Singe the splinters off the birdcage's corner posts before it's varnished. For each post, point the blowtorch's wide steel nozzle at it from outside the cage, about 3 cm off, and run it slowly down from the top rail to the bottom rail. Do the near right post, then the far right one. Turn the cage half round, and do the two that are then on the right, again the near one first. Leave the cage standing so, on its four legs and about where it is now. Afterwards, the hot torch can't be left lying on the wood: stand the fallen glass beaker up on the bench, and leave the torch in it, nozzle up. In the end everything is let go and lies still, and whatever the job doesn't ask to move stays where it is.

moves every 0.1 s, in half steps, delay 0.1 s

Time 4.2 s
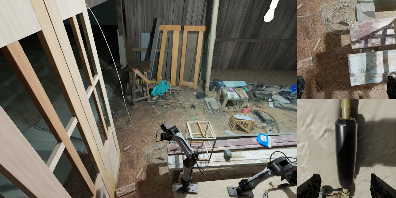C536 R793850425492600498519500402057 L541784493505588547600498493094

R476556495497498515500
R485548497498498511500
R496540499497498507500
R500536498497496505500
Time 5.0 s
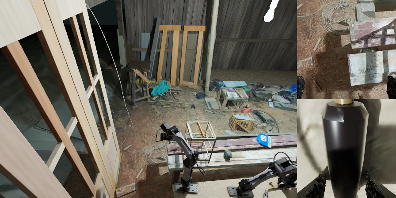C536 R789859424481598497519500402046 L541784493505588547600498493094

R506506499
R506506499
R506506499499498496490
R504506499499498496490
R504506501500498498494
R502506502
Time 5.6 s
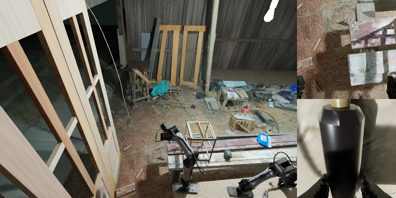C536 R790859424482598496519500402037 L541784493505588547600498493094

R503506504
R500506502
R500506502500498500464
R498504502500498500464
R498498502500498500475
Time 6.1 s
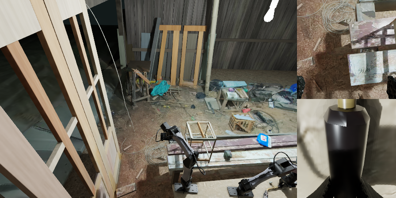C536 R790859424482598496519500402026 L541784493505588547600498493094

R498500502500498500475
R498500502500498500475
hold
R498484502501500496490
R498468500502500491490
R498430502503500483490
R499392504505500473490
R490346510506502470490
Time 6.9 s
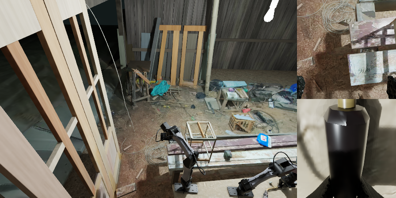C536 R790858424484599496520499402026 L541784493505588547600498493094

R477306517509506472490
R455288528515514474490
R431288532521522482490
R409296547529530484490
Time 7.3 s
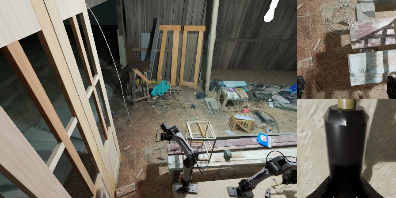C536 R790837425501600501517501401026 L541784493505588547600498493094

R400304559538534486490
R389316569546538487490
R387324576555540487490
R384336581559540490490
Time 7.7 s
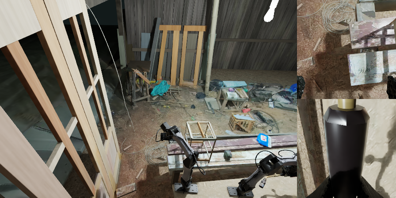C536 R782817431509599514505513401026 L541784493505588547600498493094

R378350584564538495490
R372368585568536505490
R368380586572534512490
R366386586571530520490
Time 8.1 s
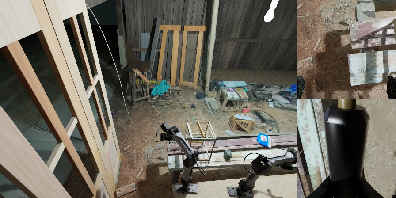C536 R767797442519591538488540409026 L541784493505588547600498493094

R365386588572528524490
R360390587572524532490
R356396584571522539490
R353404579565520548490
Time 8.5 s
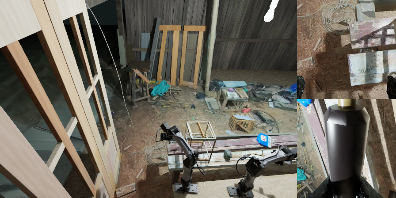C536 R752787452516580558473560425026 L541784493505588547600498493094

R349408573560518555490
R344416568553514563490
R340424559546510568490
R338442547534506567490
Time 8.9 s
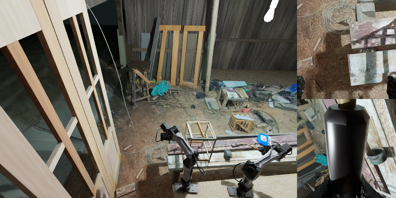C536 R736781461505572569456564437026 L541784493505588547600498493094

R340454536524502560490
R367466521515502546490
R402470508512502530490
R445466501513506516490
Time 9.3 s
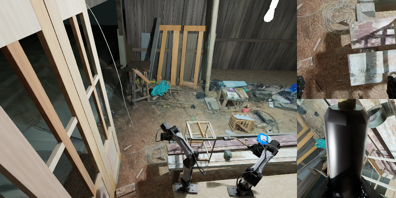C536 R714782467484569570441550437026 L541784493505588547600498493094

R471464500514508507490
R480460502517506503490
R480456502520502500490
R478454504520500498490
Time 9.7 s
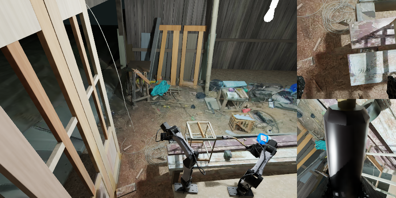C536 R713783466484571569437546438026 L541784493505588547600498493094

R478454502522500498490
R478458502520498498490
R482464504516498499490
R489474506513496502490
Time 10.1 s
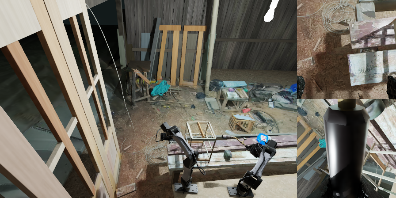C536 R711780466486567573437551442026 L541784493505588547600498493094

R495484507506496501490
R501488506
R503492504
R505498503
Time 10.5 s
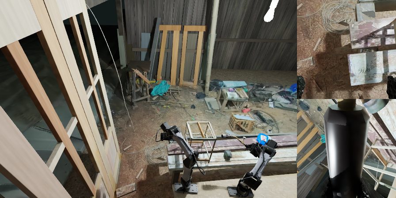C536 R710777466484564575437552442026 L541784493505588547600498493094

R505504503
R504504501
R504504499
hold
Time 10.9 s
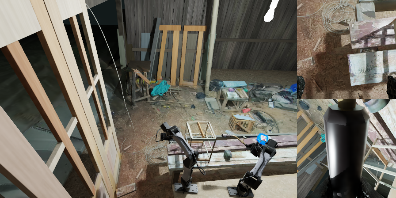C536 R710777467484564575437552442026 L541784493505588547600498493094

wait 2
R500502502507500503490
R503502505511502506490
R493514505509498502490
R480528502502496498490
R474538495493496497490
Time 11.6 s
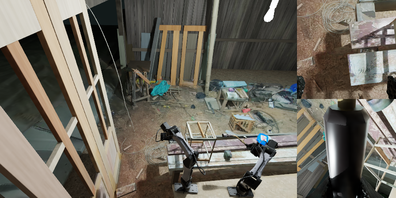C536 R711778468483562577437553443026 L541784493505588547600498494094

R477546488487500498490
R495550485484508499490
R505556483482512500490
R509552484481512498490
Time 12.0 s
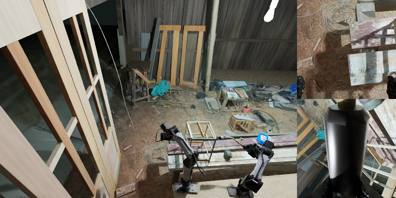C536 R706782467480564574440552439026 L541784493505588547600498494094

R509550484481510498490
R509548484481508498490
R509550482481508498490
R506552480479508498490
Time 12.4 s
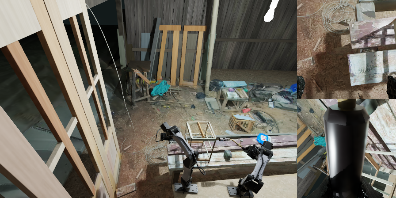C536 R707788466483569570439548437026 L541784493505588547600498494094

R504554479479506498490
R502554479477506498490
R502556477477506498490
R502556477477506498490
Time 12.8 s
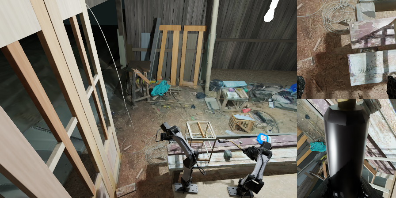C536 R707793465483574565439544434026 L541784493505588547600498494094

R503556475476506501490
R503554475475508499490
R501554475476506501490
R501560475474506501490
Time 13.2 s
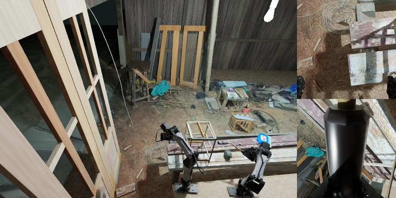C536 R707797464484578560439540431026 L541784493505588547600498494094

R503560475474508501490
R503560475472506502490
R504558477472506502490
R505558476472508502490
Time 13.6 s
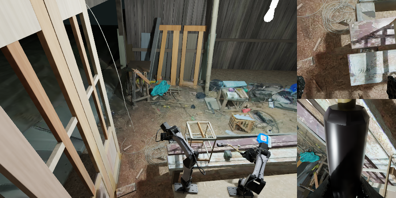C536 R707802463483582555439536429026 L541784493505588547600498494094

R503562475470508502490
R503560475469508500490
R505560476471506500490
R505558476471506500490
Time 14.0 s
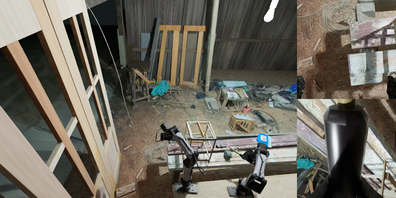C536 R707807462483586548439529426026 L541784493505588547600498494094

R507558476471508500490
R505558476471506500490
R505558474469506498490
R505558474469506498490
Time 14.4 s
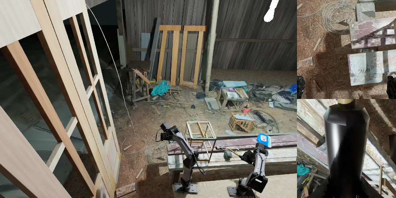C536 R708812461483589542439523424026 L541784493505588547600498494094

R505556473469506498490
R506556470469506498490
R506558470467506498490
R504558469467506498490
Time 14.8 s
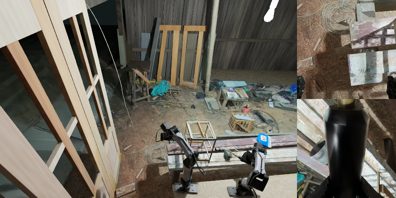C536 R708817461483592535439518422026 L541784493505588547600498494094

R503558467465506499490
R503556465465506497490
R503556465465506497490
R503556463463506497490
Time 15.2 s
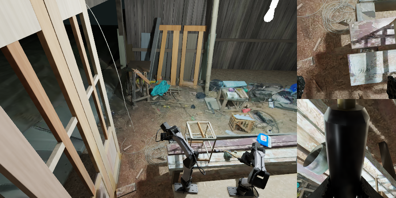C536 R708821462482594528439512421026 L541784493505588547600498494094

R502556459463506497490
R502554457461506498490
R501554455461506498490
R501554453459506498490
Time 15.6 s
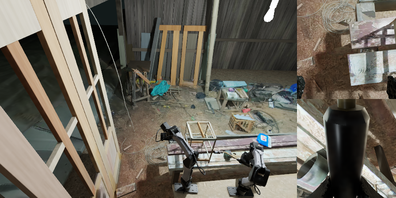C536 R709826462482596519439504421026 L541784493505588547600498494094

R500554451459504498490
R500552449457504498490
R499550445456504497490
R497546444456504497490
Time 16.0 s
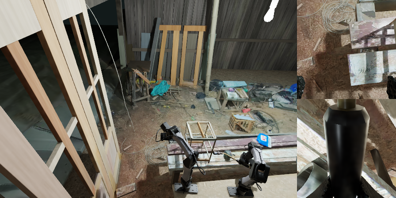C536 R709831463482598511438497421026 L541784493505588547600498494094

R496544442456504495490
R496542440454504495490
R498542437454504493490
R511530431454508493490
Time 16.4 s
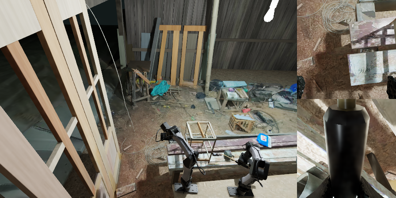C536 R709836463482598502438490422026 L541784493505588547600498494094

R525520423454510493490
R547486421462510493490
R561452420471506496490
R562408455495498495490
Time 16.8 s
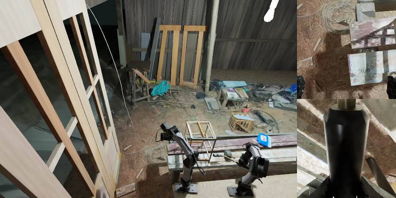C536 R715835461484599499432488428026 L541784493505588547600498494094

R546386485513486495490
R520380516524480497490
R500382539533478502490
R487388558536480505490
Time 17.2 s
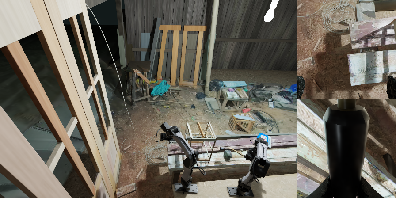C536 R726815471492597522435511425026 L541784493505588547600498494094

R482396573536484509490
R481406587535486511490
R479412600535488513490
R474414613536488515490
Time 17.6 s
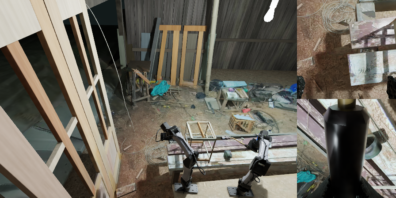C536 R726796487489589545441530425026 L541784493505588547600498494094

R472410624540490516490
R470410635542492516490
R467412639542492516490
R452430638535490513490
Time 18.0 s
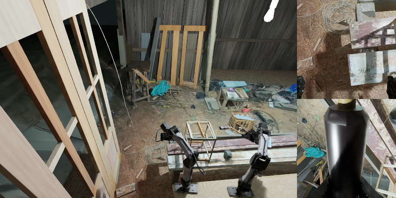C536 R723784505481578560444541428026 L541784493505588547600498494094

R442442636531490512490
R445472603518492507490
R454490575509494504490
R479496539
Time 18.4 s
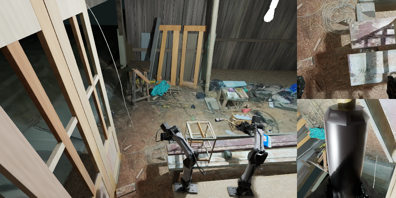C536 R713778526471568567449548429026 L541784493505588547600498494094

R498494519504504499490
R506490511506506499490
R508488509506506499490
R508488509506506499490
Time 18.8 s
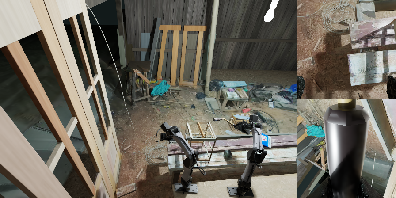C536 R711779527470568566449548428026 L541784493505588547600498494094

R505490507504506499490
R505490507504506497490
R505492505504504497490
R505494503
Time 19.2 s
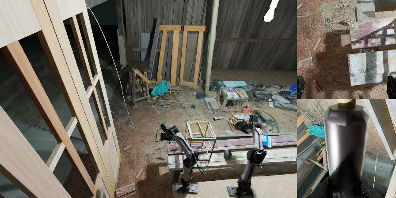C536 R712778528471567568448548430026 L541784493505588547600498494094

R504496501
hold
hold
hold
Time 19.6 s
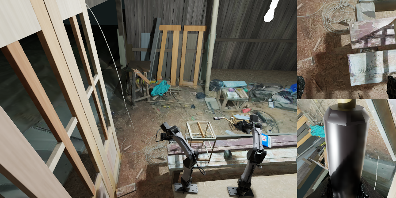C536 R713777529472567569448549431026 L541784493505588547600498494094

hold
R497498496
R497498496
R497498496
R497498496
hold
R507494507507498503490
R516490517514496507490
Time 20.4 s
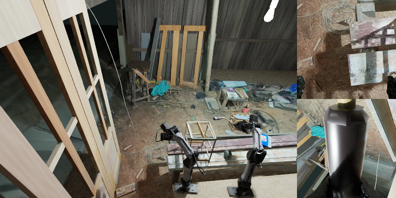C536 R713777529472567569448550431026 L541784493505588547600498494094

R506498531522490508490
R490508541526484507490
R478518535521484502490
R470512524518484498490
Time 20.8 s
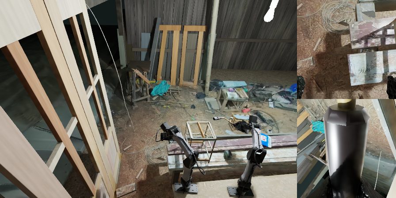C536 R713783534468563571449551431026 L541784493505588547600498494094

R474506511516486497490
R472508504512486498490
R479510498508488498490
R487510496506490499490
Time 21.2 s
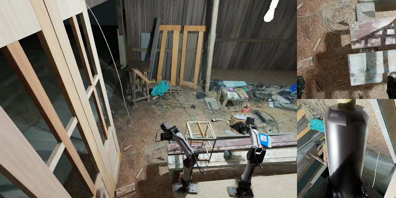C536 R710789536467563571451552431026 L541784493505588547600498494094

R491510496505490497490
R493512495504490497490
R493512493504490497490
R493516493504490497490
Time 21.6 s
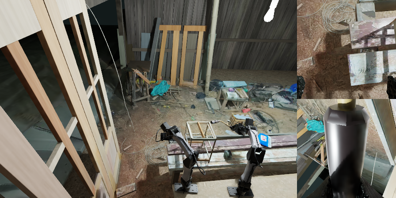C536 R710793536466564569452552429026 L541784493505588547600498494094

R492522491500492498490
R494522491500492498490
R494520491499492496490
R495524493499492496490
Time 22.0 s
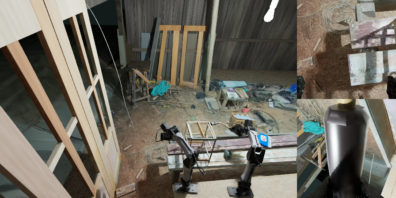C536 R710799535466566567453550427026 L541784493505588547600498494094

R496528491497494496490
R496530491495494495490
R496532493493494495490
R498534492493494495490
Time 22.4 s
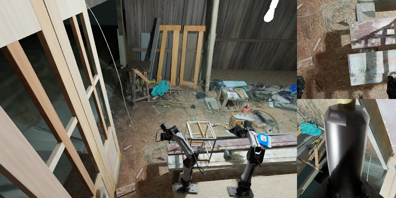C536 R710803535466567565454549426026 L541784493505588547600498494094

R498542492491494496490
R500552490487496496490
R500554492485496495490
R500558492485496495490
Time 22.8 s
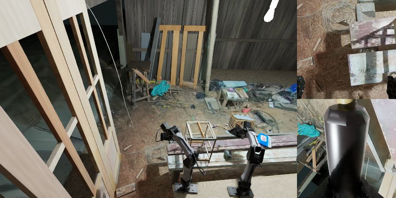C536 R710805534467570564456548424026 L541784493505588547600498494094

R500564492483494497490
R500572490479496498490
R502578491477496498490
R502584491475496499490
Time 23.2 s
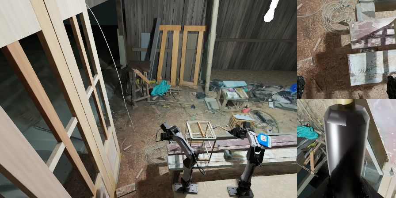C536 R710807534468571563457548423026 L541784493505588547600498494094

R500590488473494497490
R499590486471494498490
R498588482471494498490
R498588480469496500490
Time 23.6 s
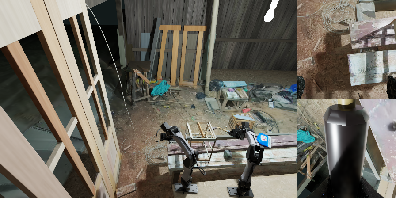C536 R711813535469575559459545421026 L541784493505588547600498494094

R498586478467496500490
R498586478467496500490
R497584476467494498490
R498580478467494498490
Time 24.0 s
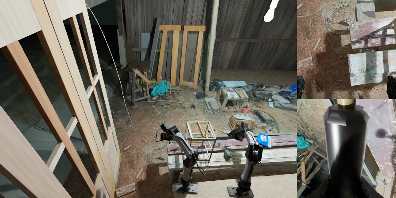C536 R711820534470579553459540418026 L541784493505588547600498494094

R498574478469494498490
R500568480469494498490
R500564480471494498490
R500562480469494498490
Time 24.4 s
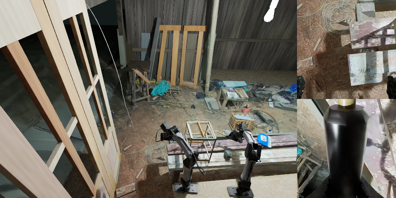C536 R711827534472584547461534415026 L541784493505588547600498494094

R497564476469494498490
R497566474467494498490
R496568470465494499490
R496568470465494499490
